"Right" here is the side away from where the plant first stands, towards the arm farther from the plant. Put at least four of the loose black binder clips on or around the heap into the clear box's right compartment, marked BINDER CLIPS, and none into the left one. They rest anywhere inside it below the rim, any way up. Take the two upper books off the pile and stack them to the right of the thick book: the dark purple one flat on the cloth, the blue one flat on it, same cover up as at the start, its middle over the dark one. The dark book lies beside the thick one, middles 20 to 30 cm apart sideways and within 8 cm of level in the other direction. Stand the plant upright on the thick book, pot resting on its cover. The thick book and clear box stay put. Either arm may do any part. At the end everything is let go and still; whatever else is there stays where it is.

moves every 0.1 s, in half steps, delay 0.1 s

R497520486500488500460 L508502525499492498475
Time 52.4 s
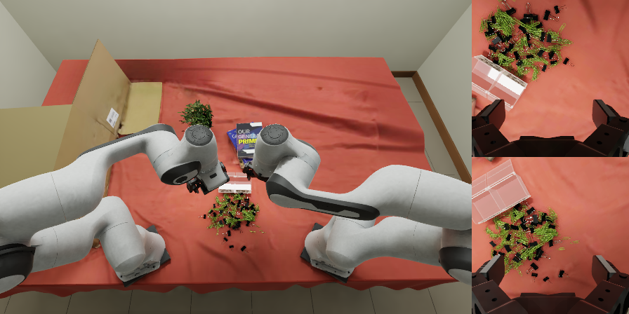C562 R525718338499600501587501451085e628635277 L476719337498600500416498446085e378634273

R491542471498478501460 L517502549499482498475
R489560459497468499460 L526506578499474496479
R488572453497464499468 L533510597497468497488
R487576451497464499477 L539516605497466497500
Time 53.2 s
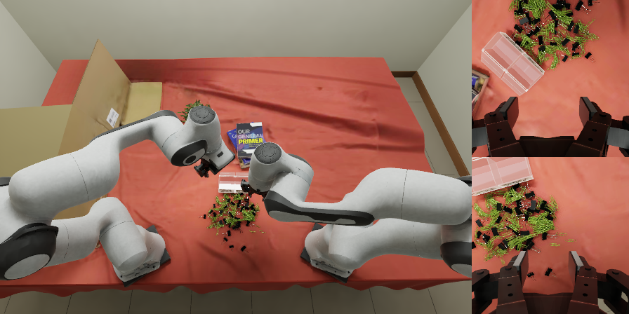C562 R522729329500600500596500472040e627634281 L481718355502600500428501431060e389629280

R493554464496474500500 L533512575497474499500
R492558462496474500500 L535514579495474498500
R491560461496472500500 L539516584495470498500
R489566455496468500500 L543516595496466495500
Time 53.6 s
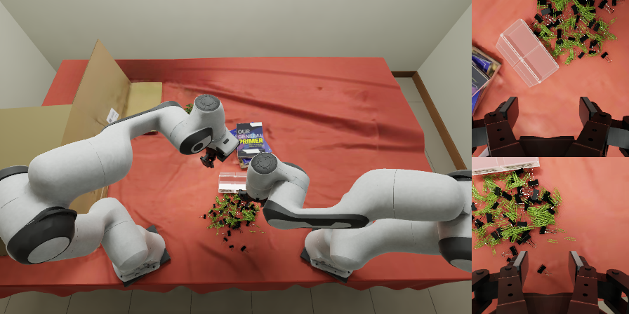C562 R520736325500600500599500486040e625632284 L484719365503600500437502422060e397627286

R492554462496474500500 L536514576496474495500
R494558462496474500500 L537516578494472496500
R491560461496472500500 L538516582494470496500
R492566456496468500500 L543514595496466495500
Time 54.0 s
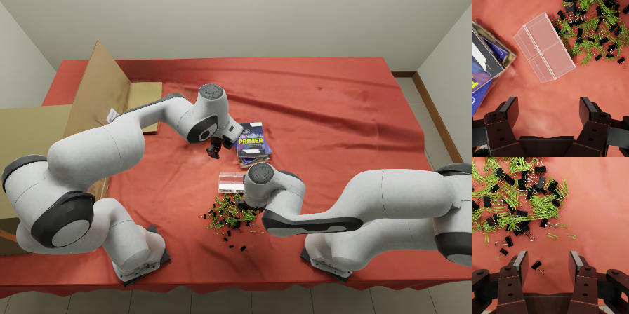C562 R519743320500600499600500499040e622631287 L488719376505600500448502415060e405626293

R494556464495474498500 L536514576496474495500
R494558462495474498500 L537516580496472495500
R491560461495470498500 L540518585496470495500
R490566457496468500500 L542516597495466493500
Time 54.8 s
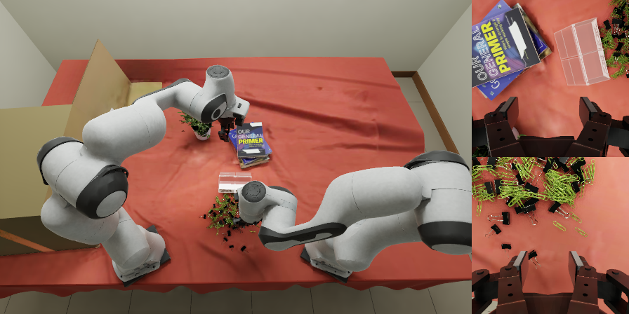C562 R516757310502600497597499526040e610627293 L495721397509600500472502404060e418628306

R497556465497476499500 L536516581496474495500
R496560463497474497500 L537518584496474495500
R496562461497472497500 L538518586496470495500
R492566458495468498500 L542516597496466495500
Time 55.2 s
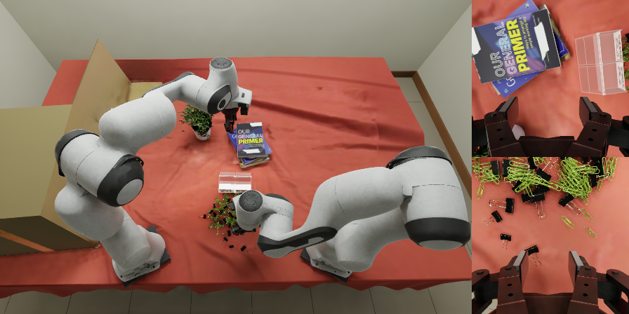C562 R514764305502600497592499538040e602626295 L499721408511599501484502401060e424631313

R495554465497474497500 L535514579496474495500
R494564462497470497500 L533516575494476496500
R490574457497464497500 L533516573494476496500
R489568461495468498500 L526514561493478498500
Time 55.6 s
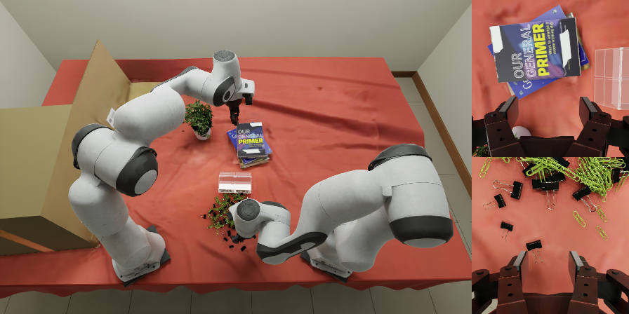C562 R513771300503600496586500551040e592626296 L503722419513599502497503400060e430634320

R490576463497468497500 L519512542493484498500
R489574472497470497500 L513510523494490500500
R489572476497470497500 L509508512494494500500
R490560480497476497500 L507508506494496500500
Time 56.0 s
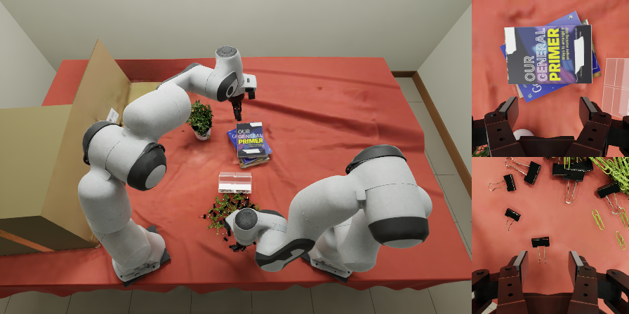C562 R512780296504600496577500564040e581628296 L505723425514599503503503400060e433637324

R490554487497484497500 L504508505494496500500
R492548490497490497500 L503508503494496500500
R495542491497494499500 L504508505496496500500
R495538493 L502506506
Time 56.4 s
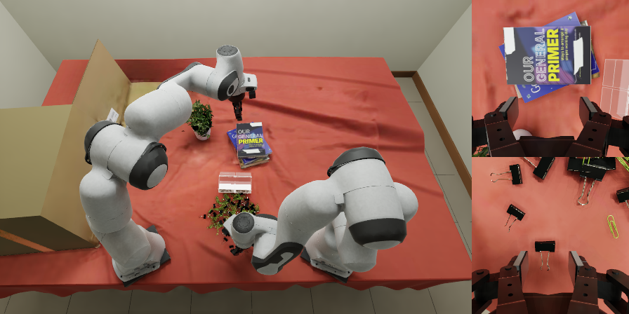C562 R512787294505600495572500569040e572630295 L506723425514599501504501400060e434638325

R498534494 L501504504
R498528494
R499528496
R497528497
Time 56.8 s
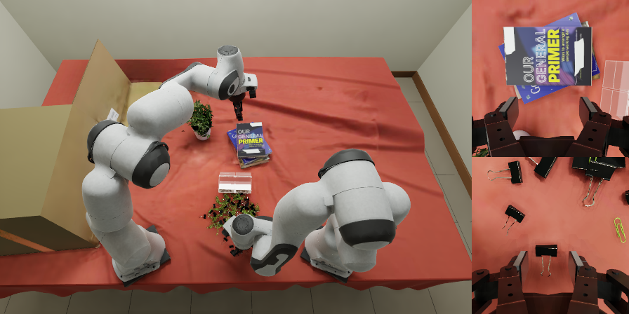C562 R512790294505600495571500570040e567631295 L506724426514599501505500400060e434639326

R497526497
R497522497
R499518498
R499514498
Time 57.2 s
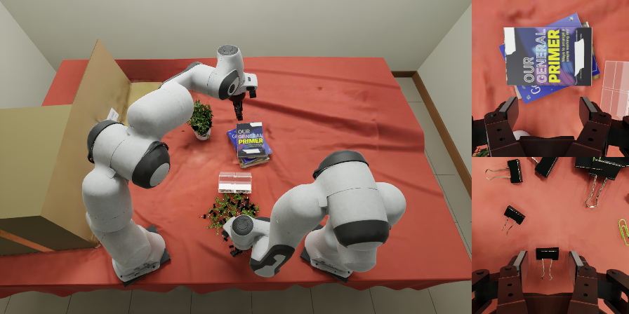C562 R511792293505600495571500570040e565632295 L506724426514599501505500400060e434639326

R499512498
R499510498
R499510498
R500510500
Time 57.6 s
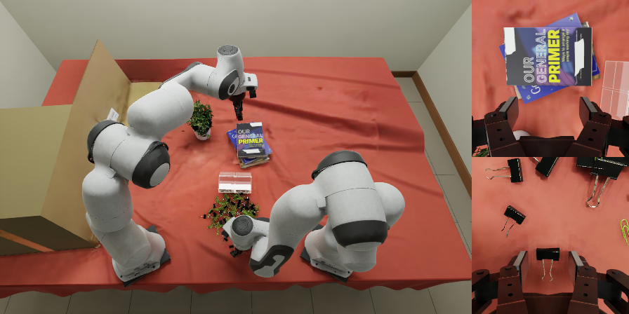C562 R511792293505600495571500570040e564633295 L506724426514599501505500400060e434639326

R498508501
R499504503
hold
hold
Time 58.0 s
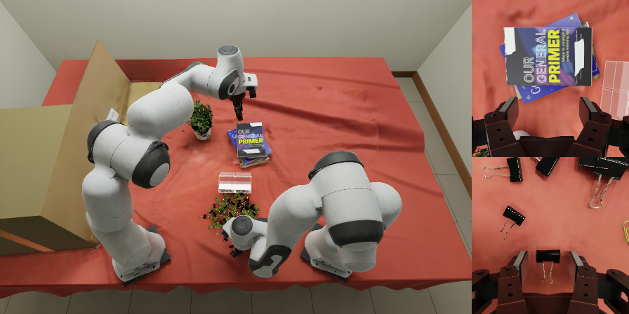C562 R511794293505600494571500571040e562634295 L506724426514599501505500400060e434639326

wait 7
L499502496
hold
hold
hold
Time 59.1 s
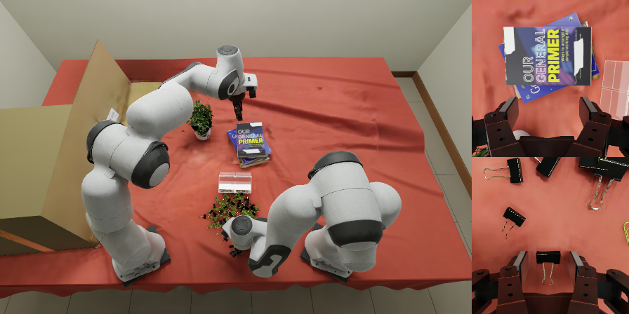C562 R511794293505600494571500571040e562634295 L506724426514599501505500400060e434638326

hold
hold
R502498499500500500460
R502498499500500500460
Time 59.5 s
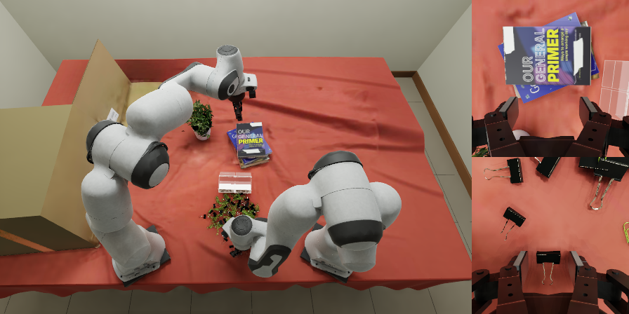C562 R511794293505600494571500571039e562634295 L506724425514599500505500400060e434638326

R502498499502500499463
R502500499502500499472
R504500499501500497478
R504500499501500497478
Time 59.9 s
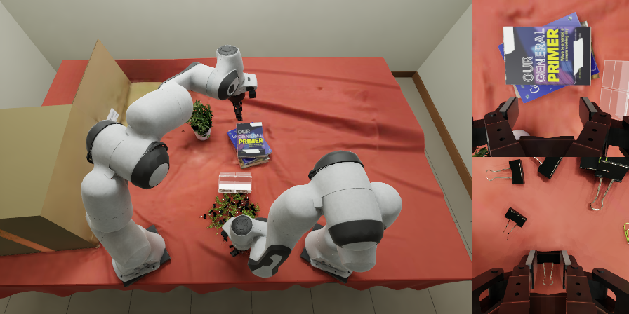C562 R511793293505600494571501571022e562633295 L506724425514599500505500400060e434638326

R504500500501500497478
R503500501
R503500503
R503500501
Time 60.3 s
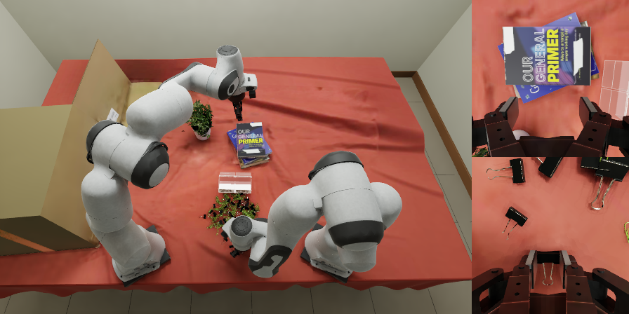C562 R511793293505600495571500571022e562633295 L506724425514599500505500400060e434638326

hold
R501472502
R500444504
R497418531498508501490
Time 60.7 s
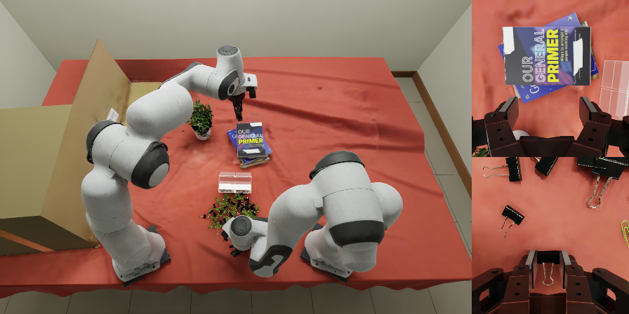C562 R512793293507600495571499571022e564633295 L506724425514599500505500400060e434638326

R496402555496516501490
R501418579494524502490
R504442593494528502490
R507468596494528500490
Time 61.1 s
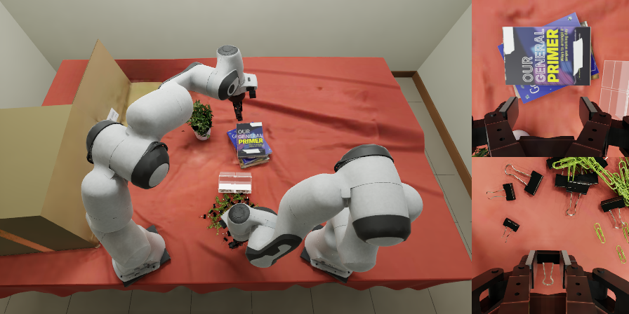C562 R510781301507599492577500564022e576629297 L506724425514599500505500400060e434638326

R510486597494528500490
R505494597493526498490
R500494594493526498490
R492492595493526498490
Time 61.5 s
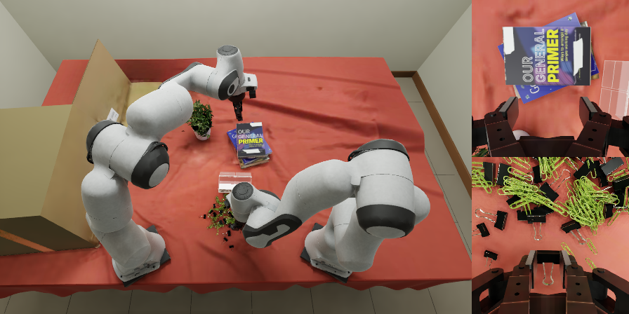C562 R512778315506599489586500551022e581628300 L506724425514599501505500400060e434638326

R488492597491526499490
R486496596491526499490
R486498598491526499490
R487502599491526499490
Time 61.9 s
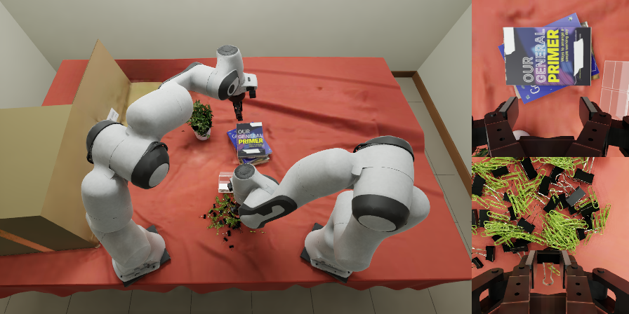C562 R513775329505599486593501537022e581628303 L506724425514599501505500400060e434638326

R486504598491526499490
R485506600491526499490
R484506603490526497490
R484508603492526497490
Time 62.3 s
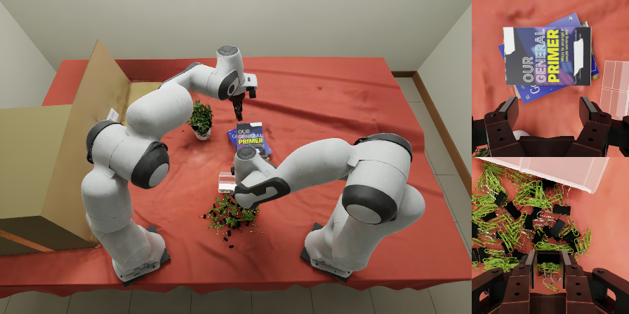C562 R513773343503598482597501522022e579629307 L506724425514599501505500400060e434638326

R483510605493528498490
R483512605491528499490
R485514598491528499490
R483530584493522498490
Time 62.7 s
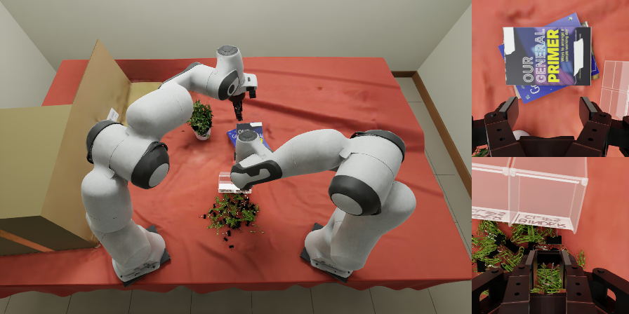C562 R513772357501598479600500507022e575630311 L506724425514599501505500400060e434638326

R483542567493516498490
R484548547496510500490
R484552532496504500490
R485550521
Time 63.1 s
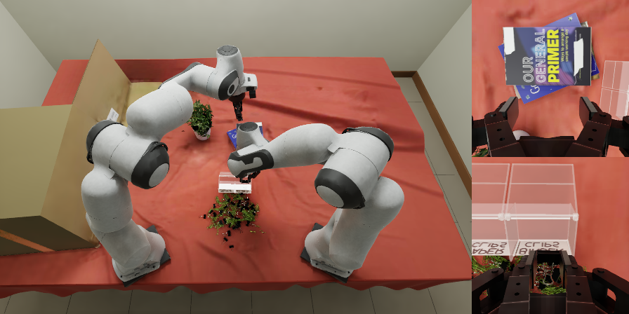C562 R513774366500597477600499497022e570633315 L506724425514599501505500400060e434638326

R485546517
R485542517
R483540517
R483534517500498506490
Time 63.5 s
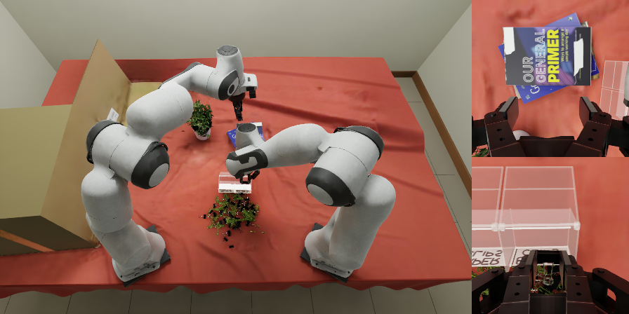C562 R513779366502597475600497496022e566635317 L506724425514599501505500400060e434638326

R483536517500498506490
R482536515502498506490
R482534515502498506490
R482530515502498506490
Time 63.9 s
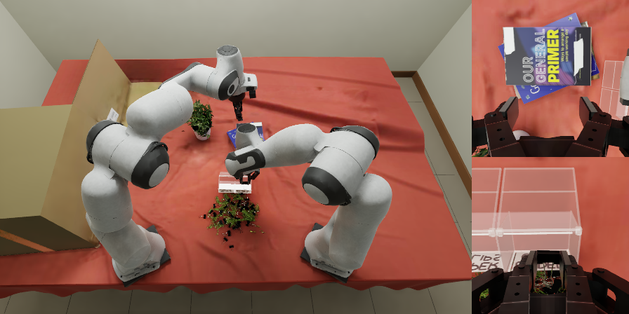C562 R513781367502597475600497496022e564636318 L506724425514599501505500400060e434638326

R482526515502498506490
R484524515502498506490
R484522515502498506490
R488520513
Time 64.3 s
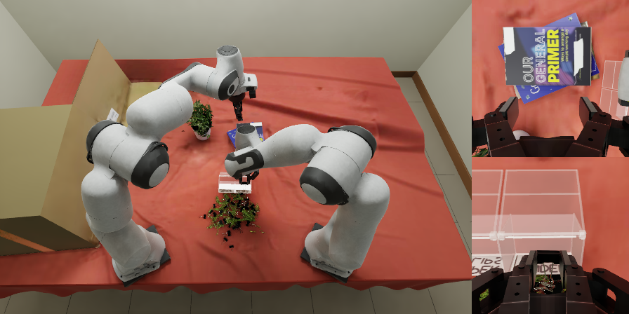C562 R512782367501597475600498497022e563637318 L506724425514599501505500400060e434638326

R493514509
R495508504
hold
hold
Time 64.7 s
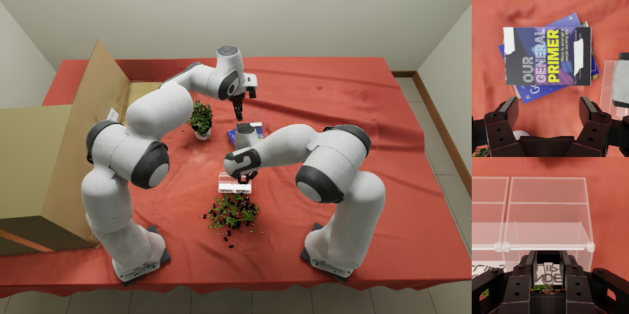C562 R511784369500597476600499497022e561638320 L506724425514599501505500400060e434638326

hold
hold
R501500497500500500514
R501500497500500500507
R501500497500500500507
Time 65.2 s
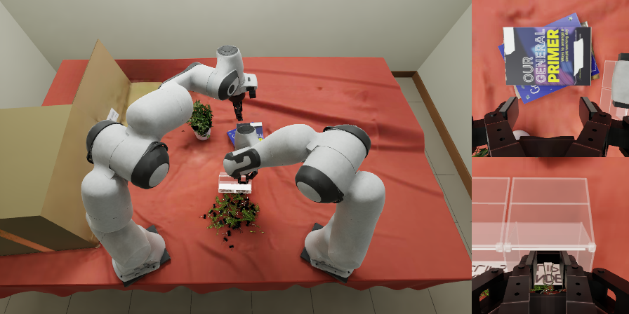C562 R511784369500597476600499497026e561638320 L506724425514599501505500400060e434638326

hold
hold
hold
hold
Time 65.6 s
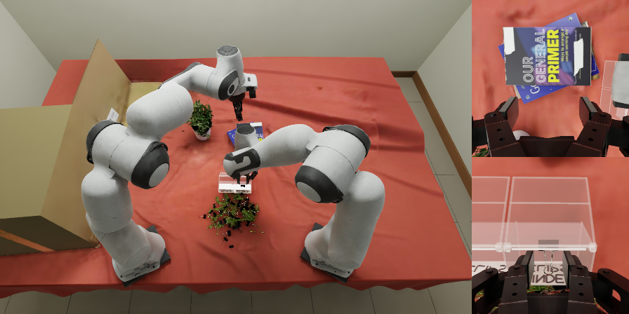C562 R511785369500597476600499497029e561638320 L506724425514599501505500400060e434638326

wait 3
R502464499
R501432497
R497426469503498501500
R497428437504496499500
R498442411504496499500
R501464392505494496500
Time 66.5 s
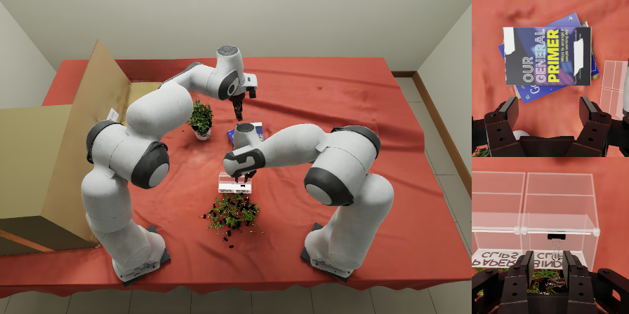C562 R508777366498598478600502499029e566635316 L506724425514599501505500400060e434638326

R502480388507494497500
R501492392510494498500
R505496419508496499500
R504498421508496499500
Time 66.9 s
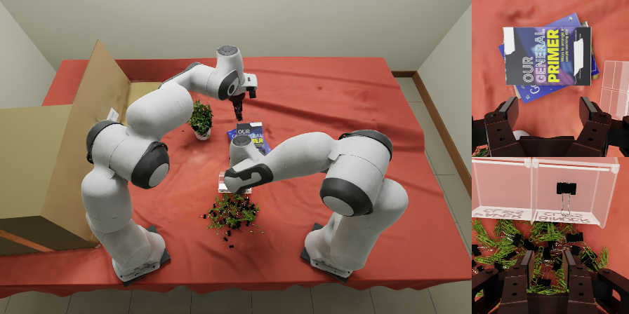C562 R505775351499598480600501503029e571632310 L506724425514599501505500400060e434638326

R502496422510496498500
R498496413512496498500
R500494427510496498500
R499496421508496499508
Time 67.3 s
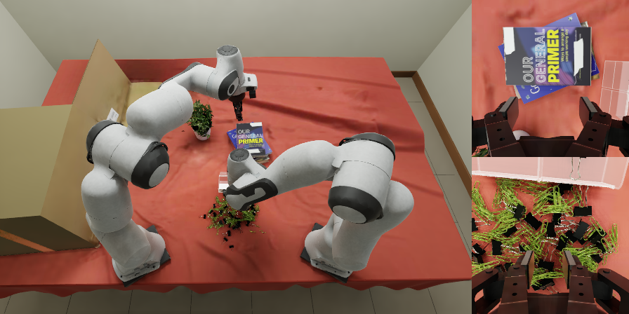C562 R504776339500599484600501506029e573630307 L506724425514599501505500400060e434638326

R499496421509496501508
R498498413511496500506
R500496429509496501500
R499496425509496501500
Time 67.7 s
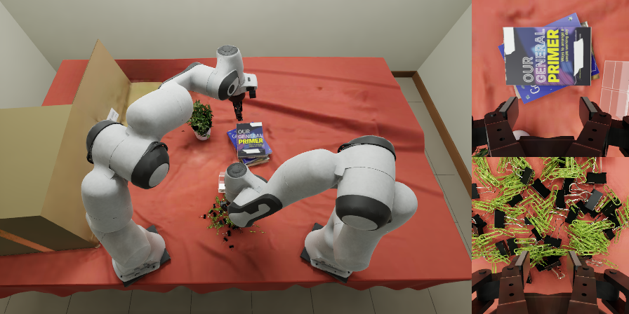C562 R502777328500599487600501509038e574630304 L506724425514599501505500400060e434638326

R497496422511496500500
R495498414511496500500
R498496430508496499500
R497498426509496501500
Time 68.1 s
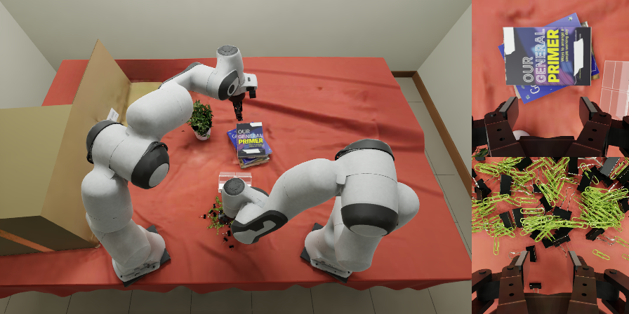C562 R500778316500600490599501512038e574629301 L506724425514599501505500400060e434638326

R497500426511496500500
R493502417511496500500
R497502431509496501500
R497524443509496501500
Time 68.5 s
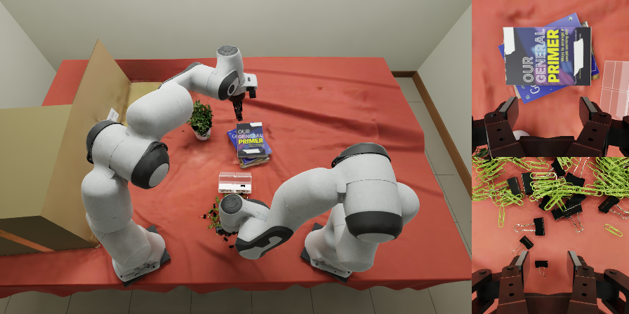C562 R498778304501600494599500515038e573630298 L506724425514599501505500400060e434638326

R499542460509496501500
R500556468508498499500
R502558471508498499500
R500554478506498498500
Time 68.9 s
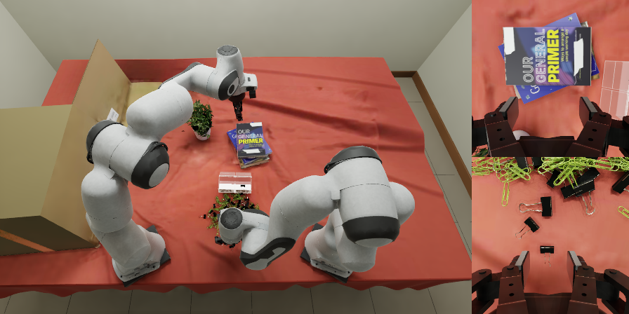C562 R498782297499600497598501518038e569631296 L506724425514599501505500400060e434638326

R499546486
R495538493
R492532497
R490528497
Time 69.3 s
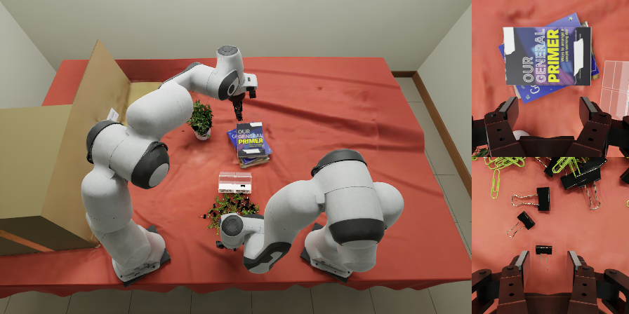C562 R499788295500600499598500519038e563633296 L506724425514599501505500400060e434638326

R490524497
R490524497
R490524497
R490520497
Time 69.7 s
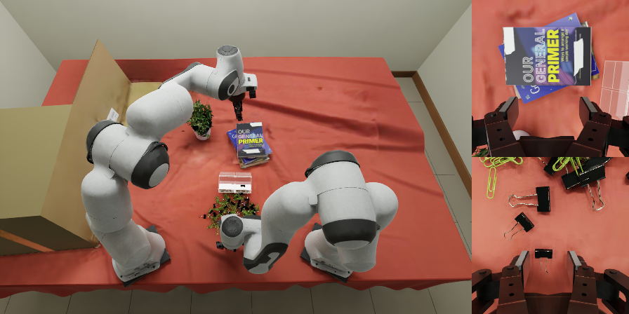C562 R499791295500600499598500519038e560635296 L506724425514599501505500400060e434638326

R490516497
R490512497
R490508497
R493506498
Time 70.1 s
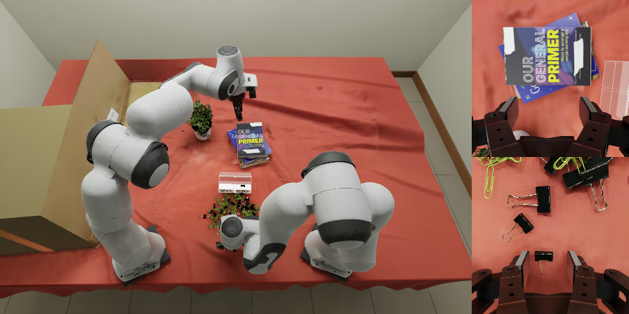C562 R499793295500600499598500519038e558636296 L506724425514599501505500400060e434638326

R493506498
R493504498
R496504500
hold
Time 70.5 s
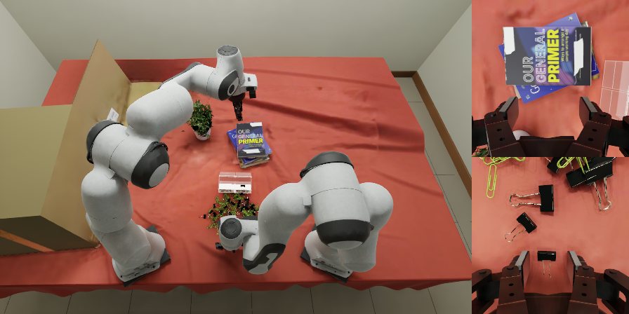C562 R498793295500600499598500518038e557636296 L506724425514599501505500400060e434638326

hold
hold
hold
hold
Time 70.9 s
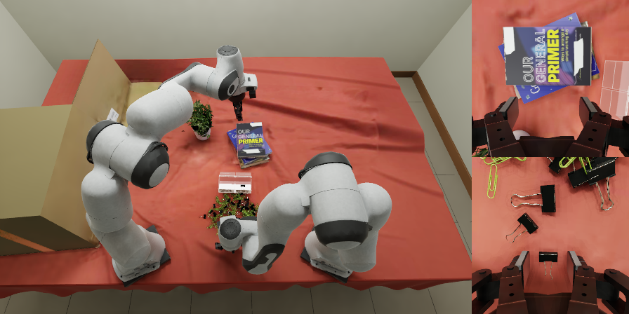C562 R498794295500600499598500518038e556636296 L506724425514599501505500400060e434638326

hold
hold
R500498500502500499462
R500498500502500499462
R502498499500500500466
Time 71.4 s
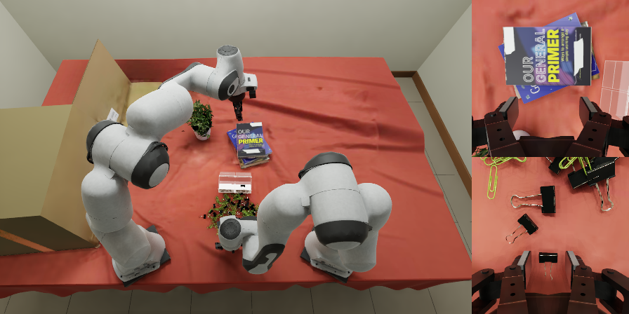C562 R498794295500600500598500518030e556636296 L506724425514599501505500400060e434638326

R502498499500500500475
R502498499500500500482
R502498499500500500482
R502498499500500500482
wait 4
R503466503
R503434507
R512410542496504500490
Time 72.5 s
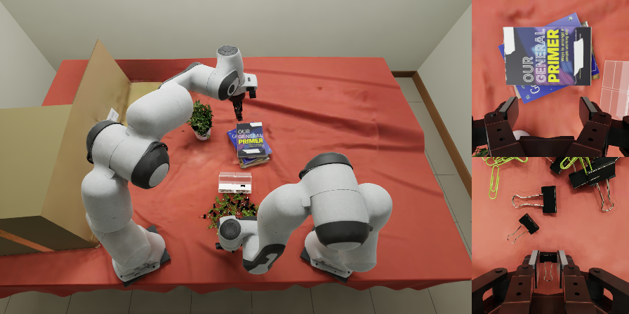C562 R497793295500600500598500518017e558636296 L506724425514599501505500400060e434638326

R520394578491506499490
R528416601489508500490
R536442608489506500490
R540468603489506500490
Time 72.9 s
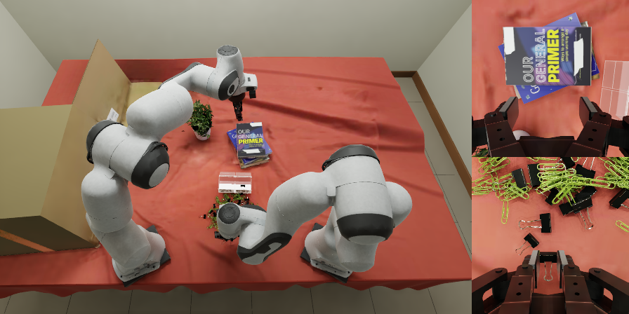C562 R497781305500600498599500514017e569631298 L506724425514599501505500400060e434638326

R534486571491502499490
R530492566490502497490
R528492566489502498490
R526490578487504499490
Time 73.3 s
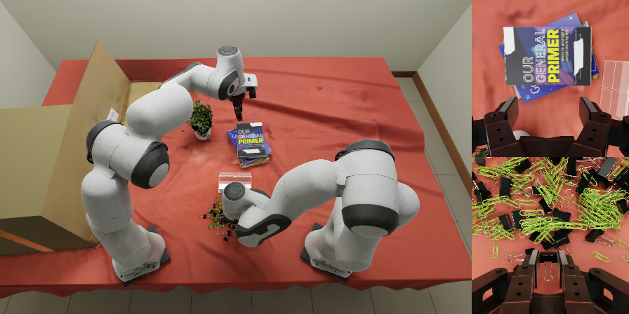C562 R501778319500600494599500510018e574629301 L506724425514599501505500400060e434638326

R517488566489502500490
R513486572489504500490
R512486575489504500490
R513486583487504501490
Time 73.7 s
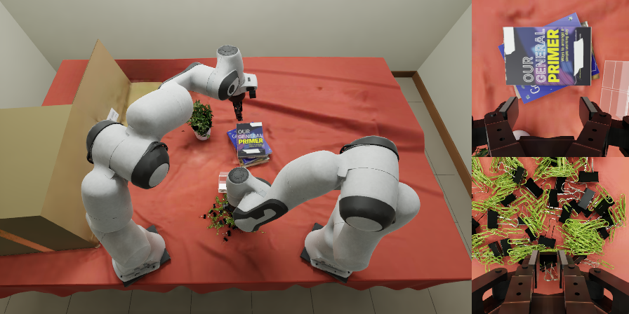C562 R505777330501600491600500507018e575629304 L506724425514599501505500400060e434638326

R509490567489502500490
R510492571487502501490
R510494575487504501490
R510496586487504501490
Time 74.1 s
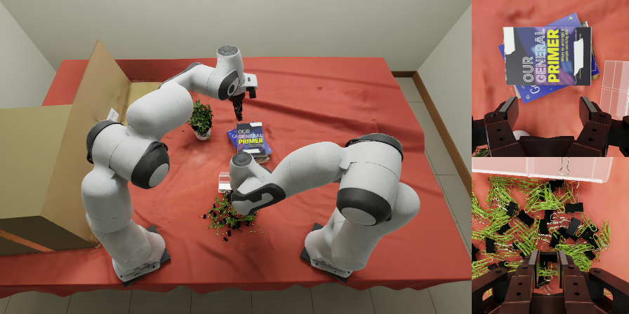C562 R507775341500599487600500504018e576629306 L506724425514599501505500400060e434638326

R507500572489502500490
R506502575489502500490
R506504577487504499490
R507504585487504499490
